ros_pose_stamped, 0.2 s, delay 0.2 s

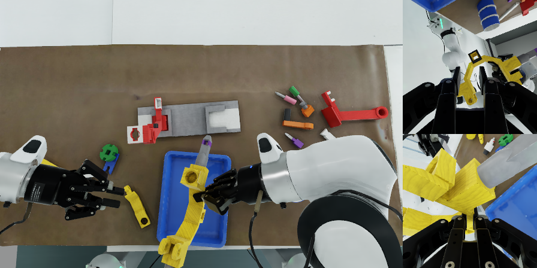R 378 7 343, -25 80 -54, 49 -38 -79, 11. L 376 195 353, -26 -88 -41, 88 -39 28, 30. Camera 459 2 858, 12 0 -99, -1 -100 0
right_pose: {position: {x: 0.3778, y: 0.0067, z: 0.3432}, orientation: {x: -0.831, y: -0.284, z: -0.015, w: 0.478}}
right_gripper: {position: 0.0114}
left_pose: {position: {x: 0.3758, y: 0.1954, z: 0.3532}, orientation: {x: 0.742, y: 0.390, z: -0.381, w: 0.389}}
left_gripper: {position: 0.0296}

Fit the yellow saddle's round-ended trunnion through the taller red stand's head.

right_pose: {position: {x: 0.3931, y: -0.0026, z: 0.3242}, orientation: {x: -0.768, y: -0.157, z: 0.043, w: 0.620}}
right_gripper: {position: 0.0000}
left_pose: {position: {x: 0.3613, y: 0.1092, z: 0.3614}, orientation: {x: 0.622, y: 0.431, z: -0.494, w: 0.428}}
left_gripper: {position: 0.0299}
